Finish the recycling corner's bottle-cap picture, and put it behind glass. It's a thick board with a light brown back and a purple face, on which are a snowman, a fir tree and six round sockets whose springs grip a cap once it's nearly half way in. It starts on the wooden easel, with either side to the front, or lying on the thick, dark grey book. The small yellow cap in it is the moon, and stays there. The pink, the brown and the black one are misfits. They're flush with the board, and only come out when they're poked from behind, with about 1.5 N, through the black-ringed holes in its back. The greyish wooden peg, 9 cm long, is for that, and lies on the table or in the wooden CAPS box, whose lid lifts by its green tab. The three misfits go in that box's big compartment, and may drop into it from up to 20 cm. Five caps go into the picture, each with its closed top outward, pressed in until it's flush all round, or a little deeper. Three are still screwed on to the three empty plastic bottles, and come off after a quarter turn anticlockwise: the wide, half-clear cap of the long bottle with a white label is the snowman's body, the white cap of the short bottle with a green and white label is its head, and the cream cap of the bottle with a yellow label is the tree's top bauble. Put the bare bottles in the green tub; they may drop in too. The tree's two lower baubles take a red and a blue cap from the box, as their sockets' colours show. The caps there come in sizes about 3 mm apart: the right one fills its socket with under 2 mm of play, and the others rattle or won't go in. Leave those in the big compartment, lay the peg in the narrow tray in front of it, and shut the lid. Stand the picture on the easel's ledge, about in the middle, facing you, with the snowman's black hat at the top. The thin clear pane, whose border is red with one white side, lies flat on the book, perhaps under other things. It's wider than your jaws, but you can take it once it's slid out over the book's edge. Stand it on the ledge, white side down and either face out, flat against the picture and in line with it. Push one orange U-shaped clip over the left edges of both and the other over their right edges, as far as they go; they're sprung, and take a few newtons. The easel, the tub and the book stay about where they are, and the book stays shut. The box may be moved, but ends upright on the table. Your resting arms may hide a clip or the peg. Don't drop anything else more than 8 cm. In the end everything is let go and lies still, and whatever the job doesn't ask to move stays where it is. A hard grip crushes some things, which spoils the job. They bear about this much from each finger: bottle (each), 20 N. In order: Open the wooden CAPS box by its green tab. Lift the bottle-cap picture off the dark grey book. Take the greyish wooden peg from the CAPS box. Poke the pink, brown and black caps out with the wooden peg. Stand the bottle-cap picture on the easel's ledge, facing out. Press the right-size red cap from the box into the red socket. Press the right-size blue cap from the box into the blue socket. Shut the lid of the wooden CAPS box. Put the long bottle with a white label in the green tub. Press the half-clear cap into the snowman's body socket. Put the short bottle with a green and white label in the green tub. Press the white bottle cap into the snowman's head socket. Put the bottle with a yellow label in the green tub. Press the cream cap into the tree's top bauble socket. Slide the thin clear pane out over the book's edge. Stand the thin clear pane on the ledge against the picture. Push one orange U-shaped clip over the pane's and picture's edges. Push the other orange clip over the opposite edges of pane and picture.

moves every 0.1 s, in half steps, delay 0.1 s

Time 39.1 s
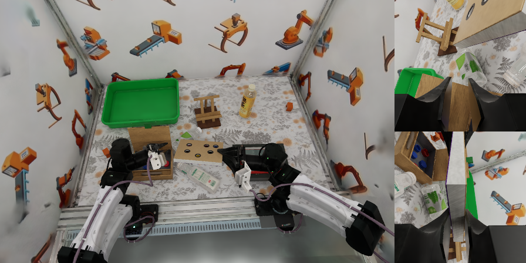C559 R518688338401505514502410544017 L468695352582523552531558425016

L462528500420430464500
L462528494422430462500
L460528490422428462500
L461526486426428463500
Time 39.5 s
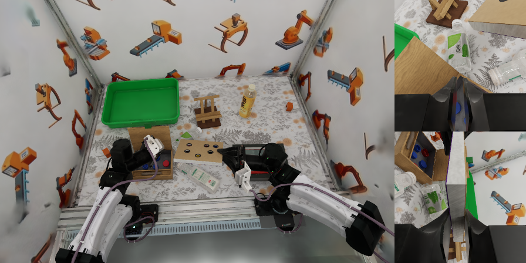C559 R518688338401505514502410544017 L464701353569533565561522424009

L461524484428426463500
L461526478430424463500
L461526476432422463500
L459524472436420465500
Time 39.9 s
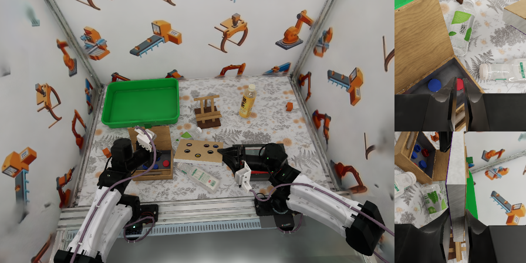C559 R518688338401505514502410544017 L459705351553546571583487446009

L457524472438418465500
L457520470439418467500
L457520470441416467500
L459518468441416469500
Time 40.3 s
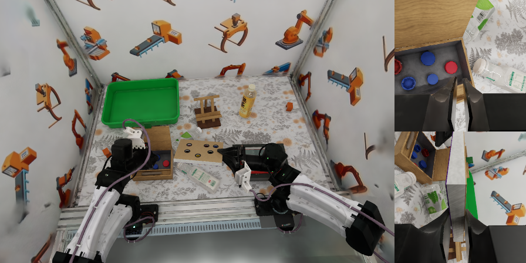C559 R518688338401505514502410544017 L455707347537559572591462484009

L461522468441414469500
L462522466439412471500
L460520466441412473500
L462518466439412477500
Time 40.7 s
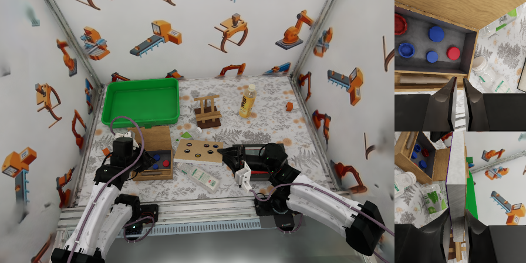C559 R518688338401505514502410544017 L451710343523573564582450528009

L464516464439412481500
L468514462439412483500
L468512460437412487500
L468510460436412489500
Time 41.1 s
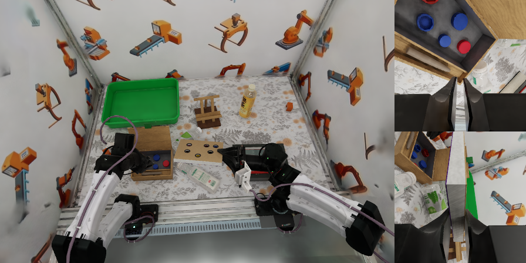C559 R518688338401505514502410544017 L449712340512588547557455569009

L468508460436412493500
L469508469440416495500
L471508477444418499500
L473518471450434504500
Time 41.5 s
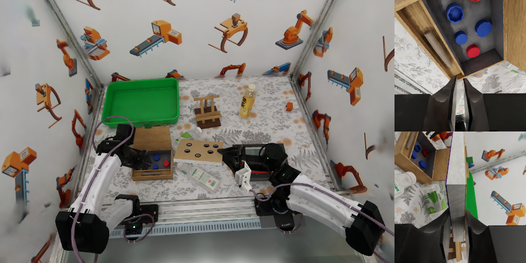C559 R518688338401505514502410544017 L447713340507597523523476594009

L476526465454448508500
L478528463466466508500
L481526467475478511500
L483522467481486511500
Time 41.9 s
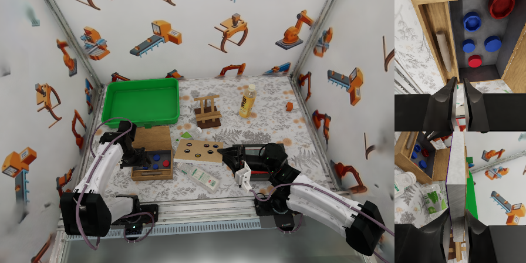C559 R518688338401505514502410544017 L446716341505599509501491600009

L484524465483490511500
L484524463483492511500
L483520467483494511500
L483516471486494509500
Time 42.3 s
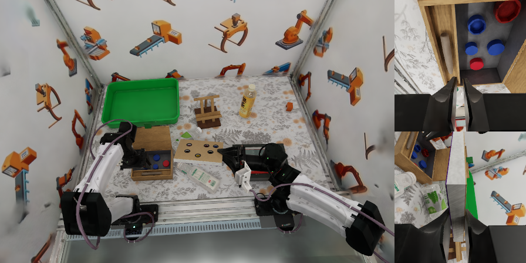C559 R518688338401505514502410544017 L445717340505600507499493600009

L485514473488494509500
L485514473488494509500
L485514473488494509500
L487512475488496509500
L489508477490496508500
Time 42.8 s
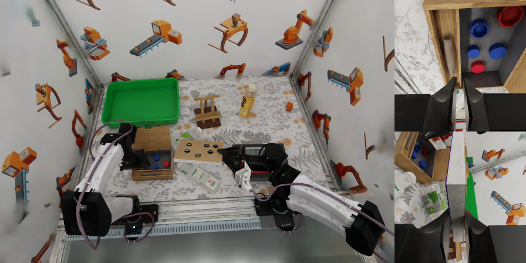C559 R518688338401505514502410544017 L445719339503600506497494600009

L493504480490498506500
L497502482492500502500
L501502488
L502500494
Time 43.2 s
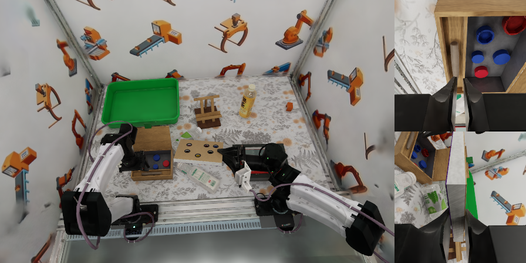C559 R518688338401505514502410544017 L443719337500600502495498600009

L502500496
hold
hold
hold
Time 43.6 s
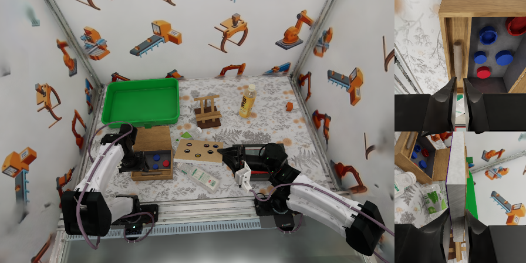C559 R518688338401505514502410544017 L443719336500600501496499600009

hold
L506506502
L508512502
L510518502
L512520507504502498500
L511520513508500498500
L511520519510500498500
